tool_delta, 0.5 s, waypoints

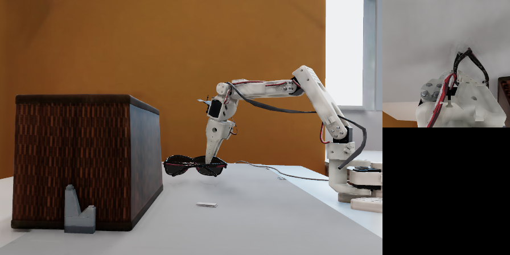R 45 56 732, -26 94 22, -35 12 -93, 3. Camera 112, 0 -1 100, 100 -2 0

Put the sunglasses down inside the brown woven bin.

R485502455504487503497
